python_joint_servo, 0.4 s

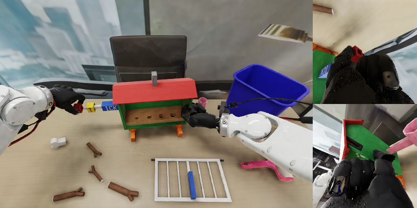R joints -44 -44 21 -70 -149 23 -33, 586 -139 159, 96 11 -25, 12 -99 0, 5, tips -12 -145 197, -11 -152 190, -21 -125 110, -6 -125 109, 8 -117 98. L joints 61 -48 -70 -79 57 -19 -34, 576 329 153, 1 -27 -96, 99 11 -2, 26, tips -14 124 206, -4 159 198, -19 123 108, -9 124 94, 8 116 92. Camera 166 -8 612, 69 1 -72, 1 -100 0
right.servo_j([-0.768, -0.776, 0.359, -1.221, -2.592, 0.408, -0.574])
right.gripper.move(0.005)
right.move_thumb(-0.012, -0.145, 0.197)
right.move_index(-0.011, -0.152, 0.190)
right.move_middle(-0.021, -0.125, 0.110)
right.move_ring(-0.006, -0.125, 0.109)
right.move_little(0.008, -0.117, 0.098)
left.servo_j([1.071, -0.839, -1.219, -1.373, 0.993, -0.332, -0.600])
left.gripper.move(0.026)
left.move_thumb(-0.014, 0.124, 0.206)
left.move_index(-0.004, 0.159, 0.198)
left.move_middle(-0.019, 0.123, 0.108)
left.move_ring(-0.009, 0.124, 0.094)
left.move_little(0.008, 0.116, 0.092)

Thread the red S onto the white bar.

right.gripper.move(0.000)
right.move_index(-0.011, -0.153, 0.191)
left.servo_j([1.068, -0.856, -1.207, -1.388, 1.002, -0.310, -0.613])
left.gripper.move(0.000)
